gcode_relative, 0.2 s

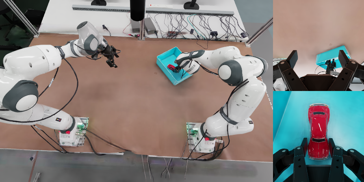R 577 -349 27, 23 30 -92, 80 -59 0, 47. L 439 171 301, -1 -44 -90, 100 -1 0, 88. Camera -153 9 1127, 40 1 -92, 4 -100 1

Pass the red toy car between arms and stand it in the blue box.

T1 G91 G1 X0.4 Y1.0 Z2.3 A0.2 B-0.3 C0.1 S5.9
